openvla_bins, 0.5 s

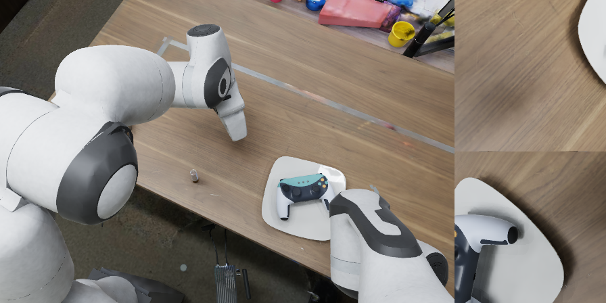R 273 194 876, -20 0 98, 39 92 8, 28. L 3 -66 983, 18 65 73, 36 65 -67, 29. Camera 1010, 0 -36 -93

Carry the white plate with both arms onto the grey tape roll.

136 149 140 141 123 121 93 212 146 130 109 126 113 93
